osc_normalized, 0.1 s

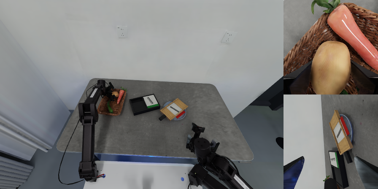R 213 -271 213, 92 -7 -40, -39 5 -92, 87. L 615 282 45, 50 -39 -77, -79 -58 -22, 60. Camera -97 34 851, 67 -1 -74, 2 -100 3

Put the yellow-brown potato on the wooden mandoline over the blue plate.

[0.000, 0.000, 0.000, 0.000, 0.000, 0.000, -1.00, 0.002, -0.005, 0.089, 0.000, 0.000, 0.000, 0.55]
